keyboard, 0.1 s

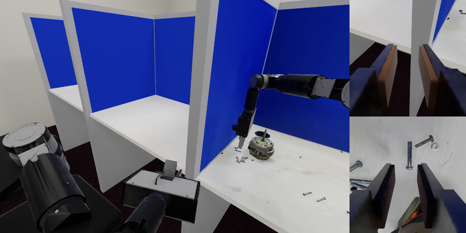R 316 429 643, 0 100 0, 53 0 85, 18. L 11 333 354, 22 41 89, 97 1 -24, 17. Base. Camera 472, 1 42 91, 100 -3 0

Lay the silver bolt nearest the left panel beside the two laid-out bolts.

R> d1 f3 w1 L> x1
